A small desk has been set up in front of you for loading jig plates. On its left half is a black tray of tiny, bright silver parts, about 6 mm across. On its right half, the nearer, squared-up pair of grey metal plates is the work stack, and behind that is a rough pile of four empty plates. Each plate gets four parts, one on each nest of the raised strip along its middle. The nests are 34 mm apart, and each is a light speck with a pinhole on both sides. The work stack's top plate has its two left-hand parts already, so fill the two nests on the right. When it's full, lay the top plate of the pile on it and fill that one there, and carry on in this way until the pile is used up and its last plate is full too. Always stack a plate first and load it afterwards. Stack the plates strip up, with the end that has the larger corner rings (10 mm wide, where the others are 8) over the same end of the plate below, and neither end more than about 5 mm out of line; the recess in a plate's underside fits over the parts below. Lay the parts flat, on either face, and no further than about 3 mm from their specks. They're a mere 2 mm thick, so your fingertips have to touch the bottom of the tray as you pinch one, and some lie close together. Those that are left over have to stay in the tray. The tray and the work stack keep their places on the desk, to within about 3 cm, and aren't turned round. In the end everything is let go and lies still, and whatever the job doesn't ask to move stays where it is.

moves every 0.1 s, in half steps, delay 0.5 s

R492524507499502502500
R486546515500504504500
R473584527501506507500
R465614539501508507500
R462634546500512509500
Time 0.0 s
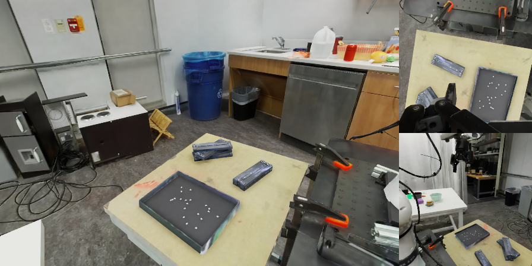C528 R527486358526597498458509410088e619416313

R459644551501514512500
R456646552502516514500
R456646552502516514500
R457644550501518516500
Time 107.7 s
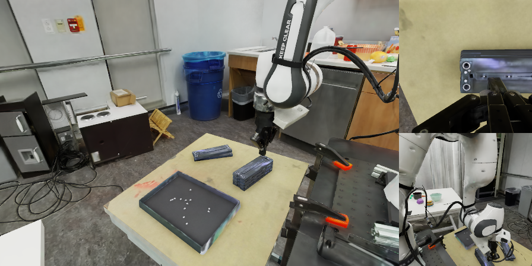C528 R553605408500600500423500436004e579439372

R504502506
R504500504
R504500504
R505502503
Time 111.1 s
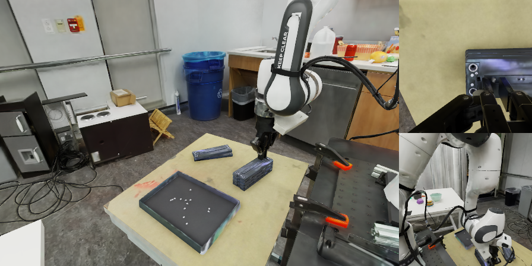C528 R553609410499600501423499437016e577443375

R374486381496508496500
R374488390498508495500
R372494394498508495500
R369500395498508495500
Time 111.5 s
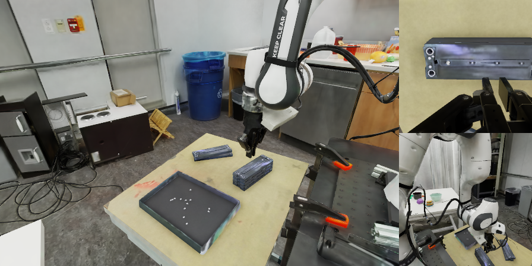C528 R538602400497600501424499434016e573437367

R370516397498508495500
R371532400496508494500
R379558406496508494500
R385578412496510494500
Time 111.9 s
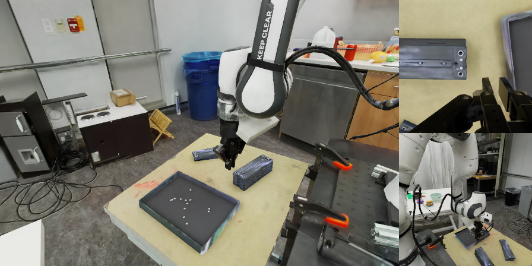C528 R517600383497600501425498434016e564437356

R413592432498510495500
R437600451498508495500
R463590475498508495500
R479578489498508495500
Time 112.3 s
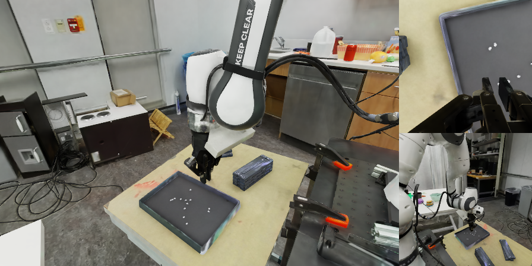C528 R498600368497600501425498434016e555440347

R486558497499508497500
R488542496501508498500
R490526493500508500500
R491514491500508500500
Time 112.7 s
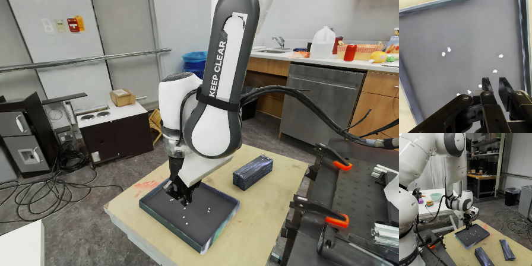C528 R485611357498600500425498434016e545450343

R492508489500508500500
R492504489500506500500
R495504488500506500500
R495506488500506500500
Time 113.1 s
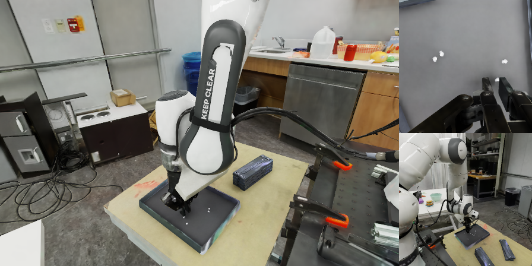C528 R484620358500600500424499434016e540457344

R496506489
R497506492
R499506497
R500506500
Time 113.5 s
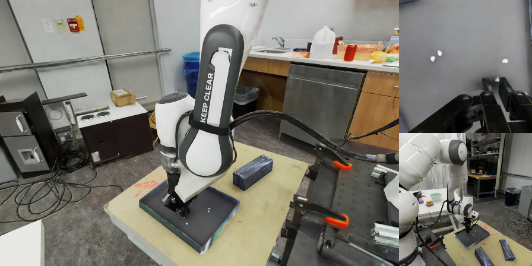C528 R484621358499600500424499435016e539459344

R501506503
R501506503
R501506503
R500506500
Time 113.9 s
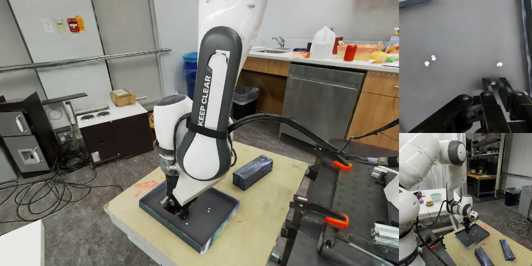C528 R483622356499600500423499436016e539459343

R500504500
hold
hold
hold
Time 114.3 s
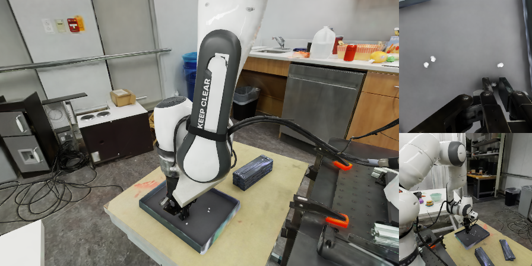C528 R483623356499600500423500437016e538460342

R500502500500500500484
R500502500500500500484
R500504500498500499486
R501502498498500499495
R501474498498500499495
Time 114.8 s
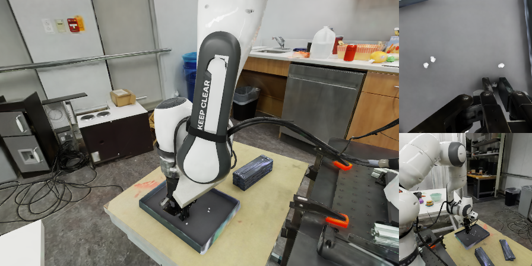C528 R483623356499600500423500437016e538460343

R501444498498500499495
R525408517
R555376534
R602376560
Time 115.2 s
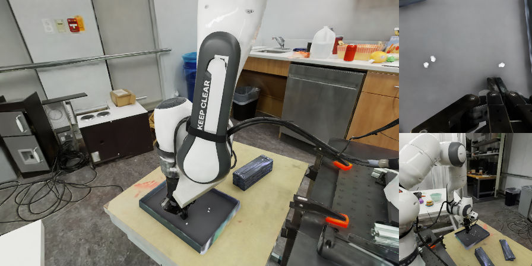C528 R483623357499600500423500437005e538460343

R640388578
R666414589498496495495
R675434592497494496495
R672452590498492499495
R666462589498492499495
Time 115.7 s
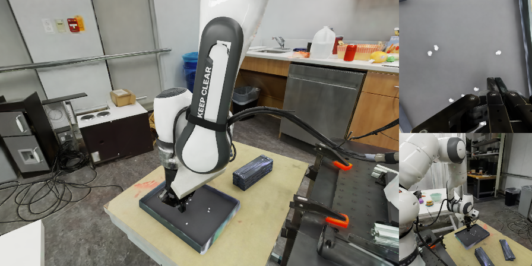C528 R483616360497600501422498438005e542455344

R660468586498492499495
R654472586500490500495
R650476586499490502495
R648478585499490502495
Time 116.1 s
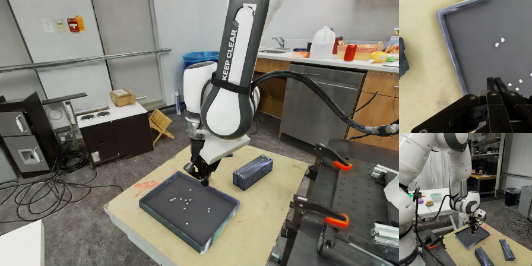C528 R502607375499600500420500440005e553444351

R628486570499490502495
R606494557499490502495
R570504530499490502495
R543516512499490502495
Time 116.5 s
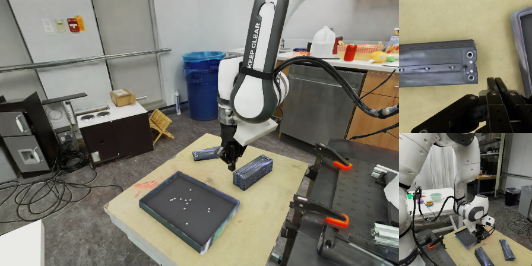C528 R525605390500600500420500440005e563440360

R521522497499490502495
R511526492500490500495
R507518495500492500495
R505510498502492501495
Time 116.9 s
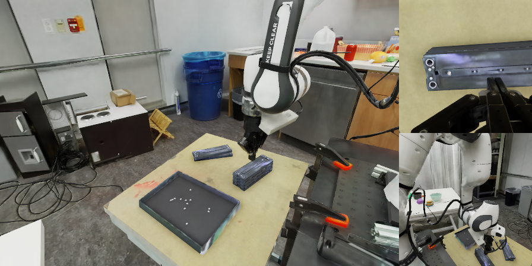C528 R543606403500600499420500440005e572440369

R504502502502492501495
R504498502502492501495
R504496502500492500495
R504496502500490500495
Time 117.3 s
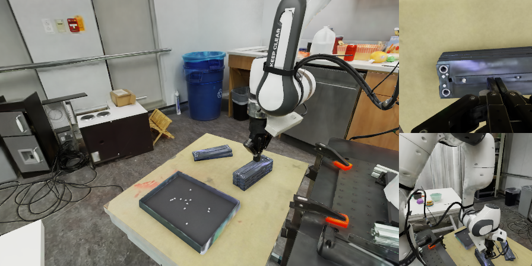C528 R547609404500600499420499440005e573442372

R504498500500492500495
R504500500
R504502500
R503502499
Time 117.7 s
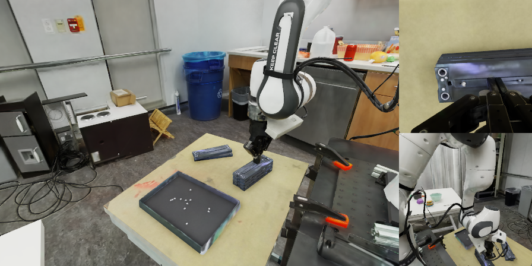C528 R547611404499600499420499440005e573443373

R503504499
R501506498
R501506498
R501504498
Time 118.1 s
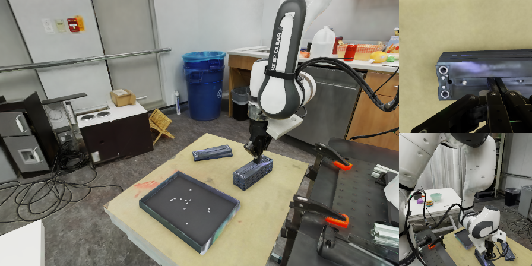C528 R547610404499600500422499437005e573444373

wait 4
R500498500
R500498500500500500514
R499498502500500500511
R499498502500500500510
hold
hold
hold
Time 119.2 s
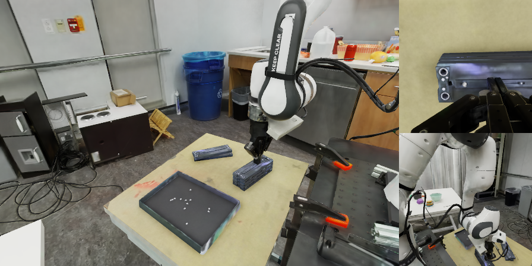C528 R547611404499600499423499437005e572444374

hold
hold
hold
hold
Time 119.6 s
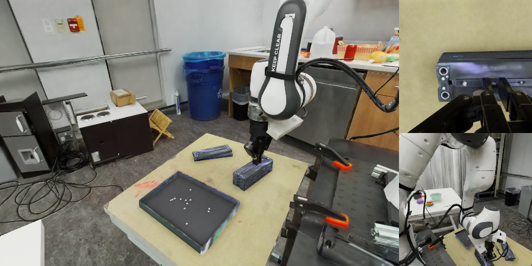C528 R547611404499600500423499437016e573443373

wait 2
R501498498
R501470498
R501442498
R461430474500506500500
R427424444498510499500
R391438414498520499500
R369456395497528496500
R360474386497536496500
R358486389497542496500
R359496398497550496500
R361504406497556496500
